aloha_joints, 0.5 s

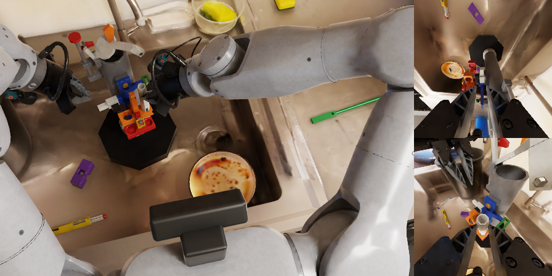R joints 39 -62 -51 -111 114 7 3, 444 47 317, 36 64 -68, 87 -48 1, 18. L joints -53 -80 97 -92 68 14 53, 464 165 325, 12 -47 -87, 97 25 0, 18. Camera -71 19 1115, 43 -9 -90, -21 -98 0
[-0.933, -1.404, 1.694, -1.604, 1.183, 0.242, 0.917, 0.21, 0.678, -1.074, -0.897, -1.931, 1.995, 0.121, 0.047, 0.22]

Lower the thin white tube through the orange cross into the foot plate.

[-0.933, -1.404, 1.694, -1.604, 1.183, 0.242, 0.917, 0.22, 0.650, -1.084, -0.905, -1.925, 1.980, 0.098, 0.034, 0.00]
